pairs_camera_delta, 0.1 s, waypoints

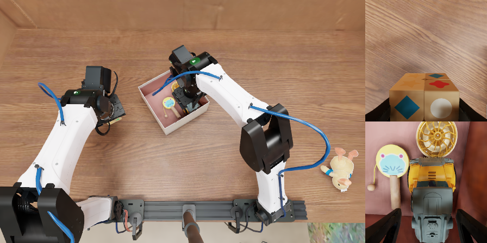R 21 -83 778, -8 23 97, 83 -53 19, 62. L -245 -28 716, -16 6 99, 88 -44 17, 50. Camera 791, 2 -31 -95

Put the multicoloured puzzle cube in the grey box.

R: position x=+6 y=-19 z=-40 rotation rx=+2.0 ry=-1.0 rz=+0.6 grip=+1 | L: rotation rx=+0.4 ry=+0.1 rz=+0.1 grip=-16
